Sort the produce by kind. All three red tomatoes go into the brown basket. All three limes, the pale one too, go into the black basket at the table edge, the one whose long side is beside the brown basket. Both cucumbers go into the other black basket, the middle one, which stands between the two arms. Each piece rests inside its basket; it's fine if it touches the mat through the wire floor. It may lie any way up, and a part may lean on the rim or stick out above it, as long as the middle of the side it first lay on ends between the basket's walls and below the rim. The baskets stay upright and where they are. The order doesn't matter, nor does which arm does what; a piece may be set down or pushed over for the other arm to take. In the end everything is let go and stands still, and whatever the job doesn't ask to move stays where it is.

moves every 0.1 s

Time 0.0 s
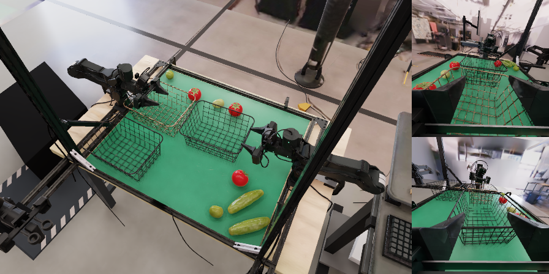C554 R543737423415517551550490586080 L454734471590512459461486409080

R496499497499500498489 L504500500500500502500
R492498495499501496489 L507500499499500503500
R480495485497502489493 L518499501499499509500
R470494475494503483500 L527499501498499515500
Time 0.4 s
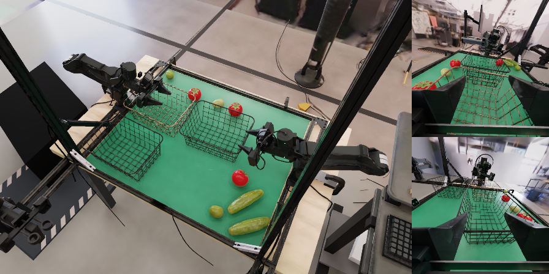C554 R538735418418528550549488586069 L459734471590519460463482409080

R466496457493501477500 L531497510496495524500
R469502447492500472500 L530498518494492531500
R476510438491496472500 L526502531493484538500
R482516437489494474500 L522502539493479541500
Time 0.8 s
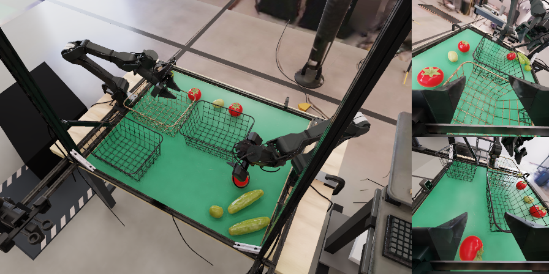C554 R526737397433561543541481589069 L471734480577556470491463408080

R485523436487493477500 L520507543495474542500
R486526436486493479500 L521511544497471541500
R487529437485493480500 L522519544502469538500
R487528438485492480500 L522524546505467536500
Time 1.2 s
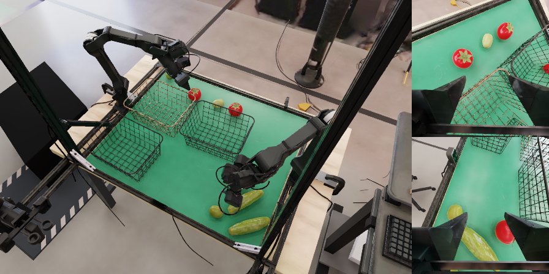C554 R521748371452585523527489596069 L480740498543590494548472417080

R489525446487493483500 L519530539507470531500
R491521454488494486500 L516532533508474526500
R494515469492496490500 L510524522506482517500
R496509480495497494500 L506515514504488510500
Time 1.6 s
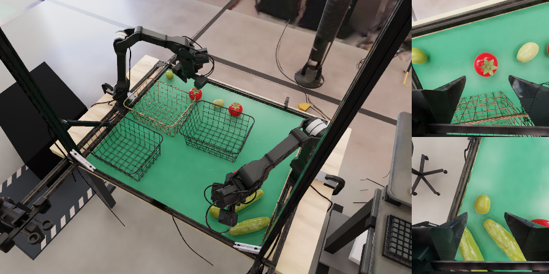C554 R518755355467594507519499598069 L485751510512599512576498435080

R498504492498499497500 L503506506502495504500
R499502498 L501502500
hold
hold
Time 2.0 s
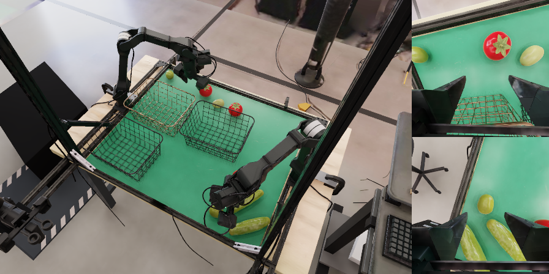C554 R517756353469595505518500598069 L486752511508599513579502438080

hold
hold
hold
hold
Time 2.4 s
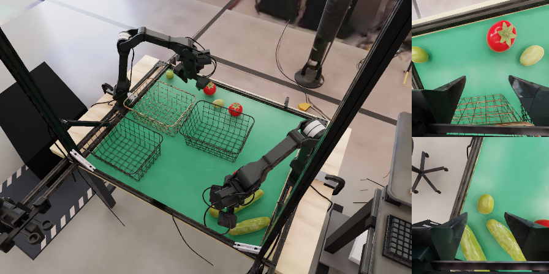C554 R517756354469595506518500598069 L486752511508599513579502438080

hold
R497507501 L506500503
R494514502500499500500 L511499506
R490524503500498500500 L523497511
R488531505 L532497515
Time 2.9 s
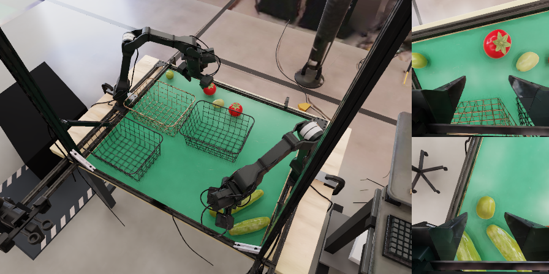C554 R515763354469595505516500599069 L492752514508599513579502438080

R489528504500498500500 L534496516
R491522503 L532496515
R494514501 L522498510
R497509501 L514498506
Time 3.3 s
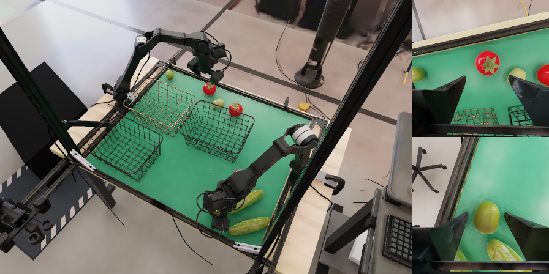C554 R512771355469595505515500599069 L503751519508599513579502438080

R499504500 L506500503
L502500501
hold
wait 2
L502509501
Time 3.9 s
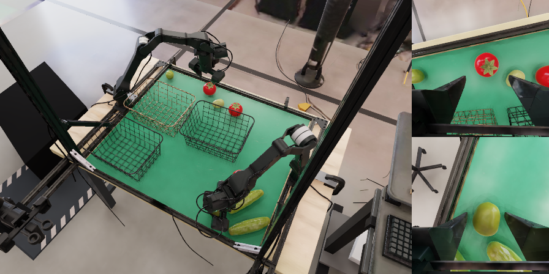C554 R511772356469595505515500599069 L504751520508599513579502438080

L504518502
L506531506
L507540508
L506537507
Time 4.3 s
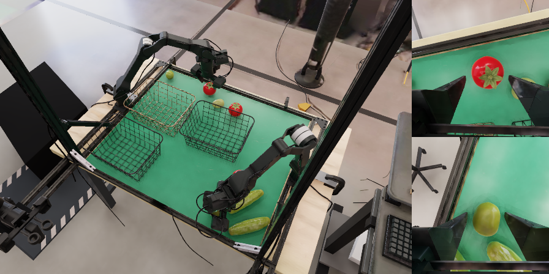C554 R511772356469595505515500599069 L506764522508599513579502438080

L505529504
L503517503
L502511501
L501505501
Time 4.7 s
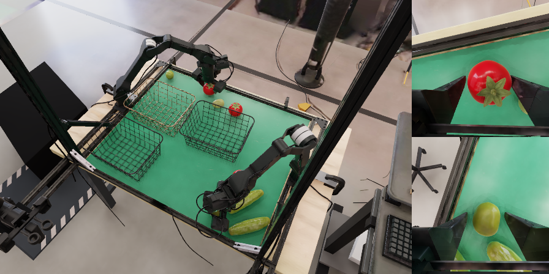C554 R511772356469595505515500599069 L507770523508599513579502438080

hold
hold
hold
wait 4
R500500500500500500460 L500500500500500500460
